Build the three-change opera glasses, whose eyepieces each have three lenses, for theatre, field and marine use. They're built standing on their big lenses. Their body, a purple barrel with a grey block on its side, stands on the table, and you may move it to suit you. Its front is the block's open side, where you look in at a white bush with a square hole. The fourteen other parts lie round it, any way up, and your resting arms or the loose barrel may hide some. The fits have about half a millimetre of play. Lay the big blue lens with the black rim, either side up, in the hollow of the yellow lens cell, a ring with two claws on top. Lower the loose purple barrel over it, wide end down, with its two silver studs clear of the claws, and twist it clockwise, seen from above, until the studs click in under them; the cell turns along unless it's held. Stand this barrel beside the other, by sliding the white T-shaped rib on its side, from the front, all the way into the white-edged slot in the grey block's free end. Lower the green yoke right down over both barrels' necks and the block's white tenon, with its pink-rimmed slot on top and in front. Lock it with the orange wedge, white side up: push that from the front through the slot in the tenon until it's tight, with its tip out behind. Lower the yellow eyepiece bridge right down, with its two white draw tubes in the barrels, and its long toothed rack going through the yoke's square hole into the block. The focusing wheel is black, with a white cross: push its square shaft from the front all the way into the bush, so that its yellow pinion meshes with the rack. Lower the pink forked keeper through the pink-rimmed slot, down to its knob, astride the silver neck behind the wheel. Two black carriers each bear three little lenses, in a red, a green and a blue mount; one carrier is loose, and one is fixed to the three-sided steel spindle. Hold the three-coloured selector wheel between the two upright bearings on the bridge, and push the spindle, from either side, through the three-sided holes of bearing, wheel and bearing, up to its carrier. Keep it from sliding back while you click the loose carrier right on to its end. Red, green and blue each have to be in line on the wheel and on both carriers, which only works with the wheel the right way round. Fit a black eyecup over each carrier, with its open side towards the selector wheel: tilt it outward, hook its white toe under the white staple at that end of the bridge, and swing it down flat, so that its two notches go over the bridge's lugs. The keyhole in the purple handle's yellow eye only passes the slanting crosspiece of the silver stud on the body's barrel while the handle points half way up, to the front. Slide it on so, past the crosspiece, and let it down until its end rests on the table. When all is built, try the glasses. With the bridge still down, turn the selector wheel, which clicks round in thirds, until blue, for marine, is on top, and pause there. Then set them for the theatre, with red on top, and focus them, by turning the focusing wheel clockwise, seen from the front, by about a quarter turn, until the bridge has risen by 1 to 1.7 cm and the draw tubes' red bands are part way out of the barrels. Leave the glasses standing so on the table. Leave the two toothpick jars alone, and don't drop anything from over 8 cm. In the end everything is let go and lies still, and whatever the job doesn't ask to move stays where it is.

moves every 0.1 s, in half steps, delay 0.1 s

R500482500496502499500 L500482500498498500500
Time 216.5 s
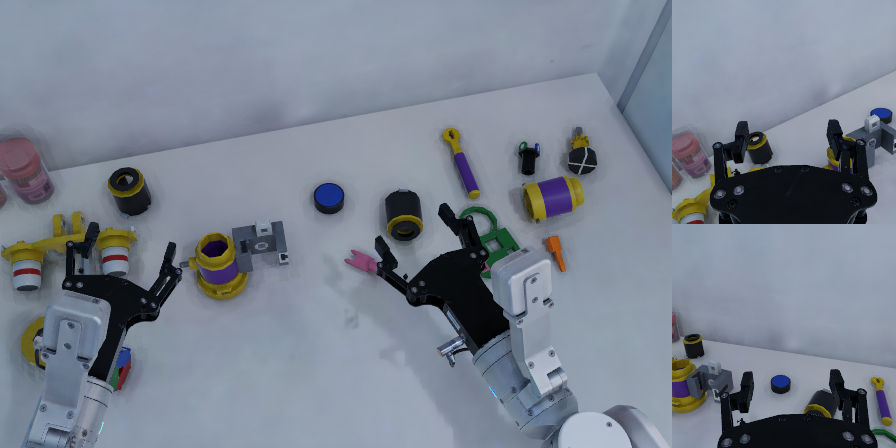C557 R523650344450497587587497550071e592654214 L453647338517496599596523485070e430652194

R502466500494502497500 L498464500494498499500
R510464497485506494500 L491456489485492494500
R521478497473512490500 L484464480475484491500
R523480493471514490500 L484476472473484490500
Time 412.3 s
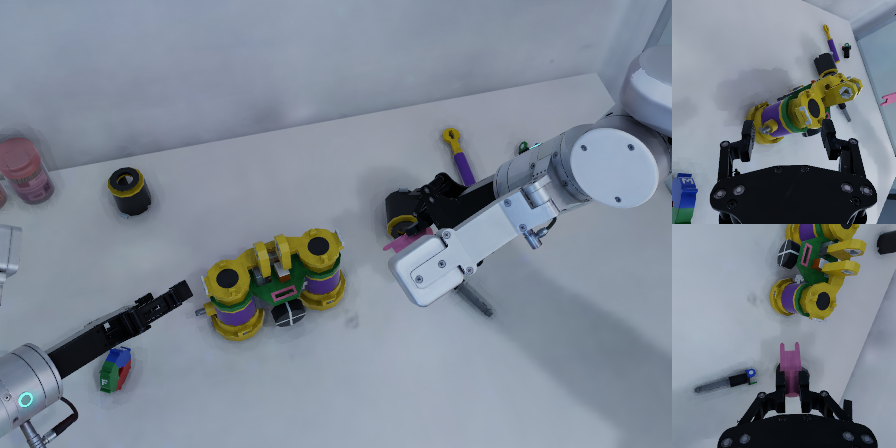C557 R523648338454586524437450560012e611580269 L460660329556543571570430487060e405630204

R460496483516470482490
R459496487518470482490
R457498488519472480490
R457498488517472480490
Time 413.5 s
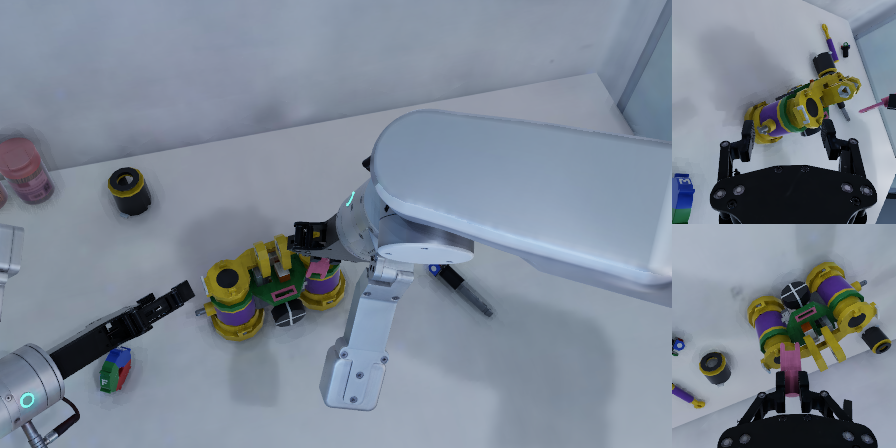C557 R499648334474590535403476492012e588573279 L460660329556542571570430487060e405630204

R458506497518472482490
R474504497509482489490
R480508495507486491490
R482510502511484489490
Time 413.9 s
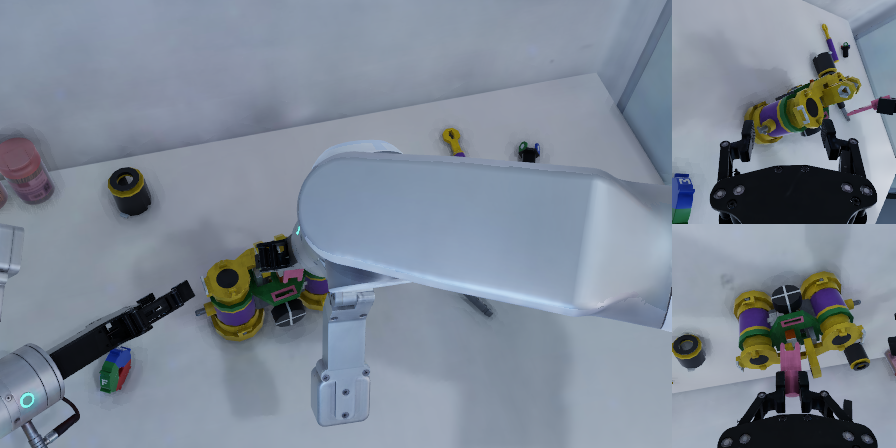C557 R493649334478589540404487476012e581572280 L460660329556542571570430487060e405630204

R476514495509482489490
R486508496505490493490
R492508499505494495490
R496510501505492495490
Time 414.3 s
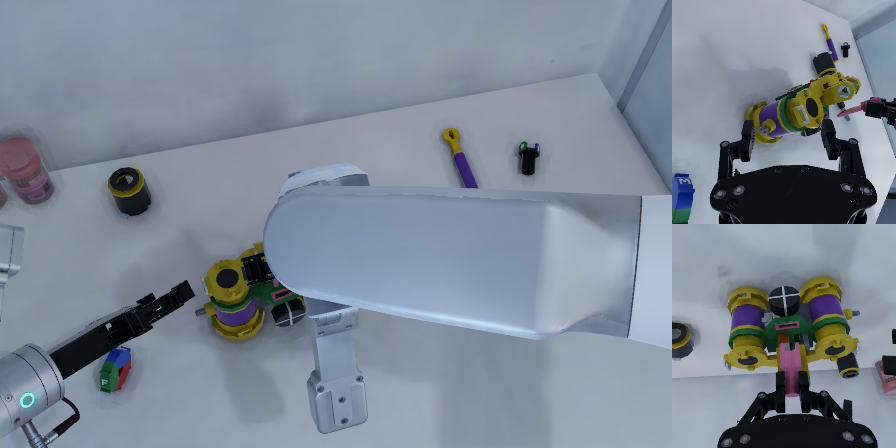C557 R490651333479588544406495466012e577572281 L460660329556542571570430487060e405630204

R496514497504492497490
R496516499504492497490
R497518496503492494490
R497512496501496496490
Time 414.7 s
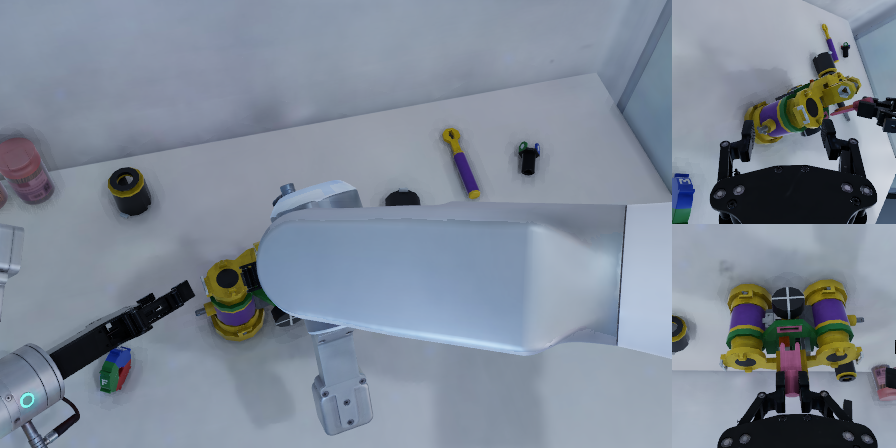C557 R490654333480587545408499461012e576572281 L460660329556542571570430487060e405630204

R498504498
hold
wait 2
R500504500498498500490
R500510500498498498490
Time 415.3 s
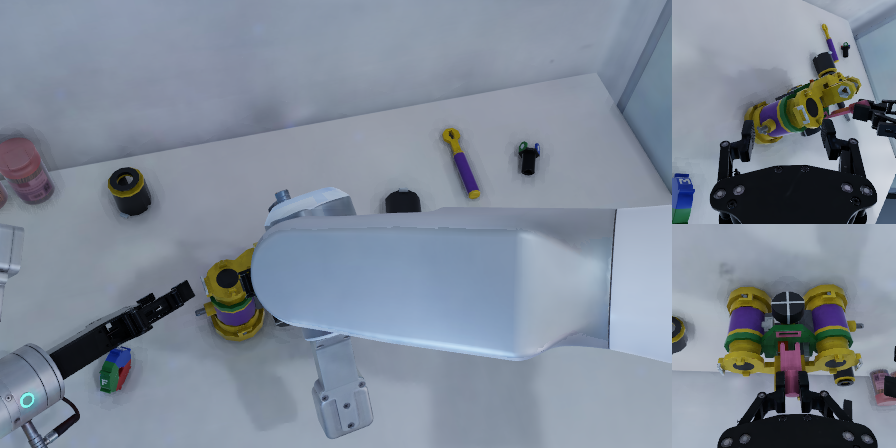C557 R489655333480587544408499460012e575572281 L460660329556542571570430487060e405630204

R500508500
hold
hold
hold
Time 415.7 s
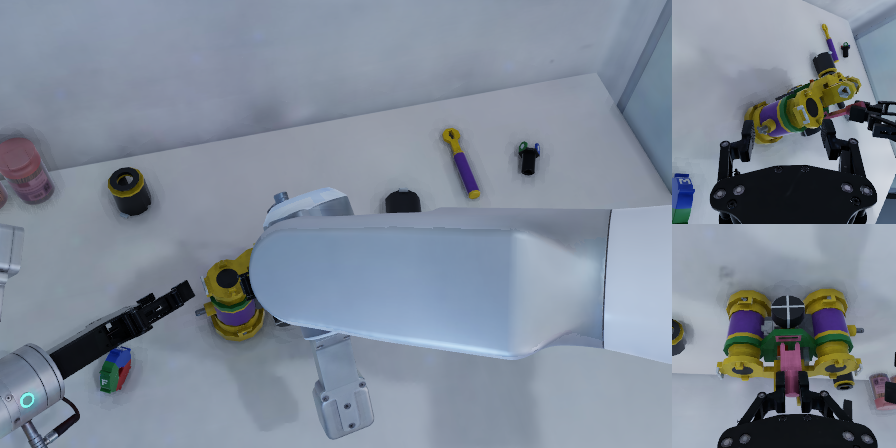C557 R490656333481588544408500460012e575573281 L460660329556542571570430487060e405630204

hold
R502502500
R502504500
R502506500
R500506500
R500506500
R500510500
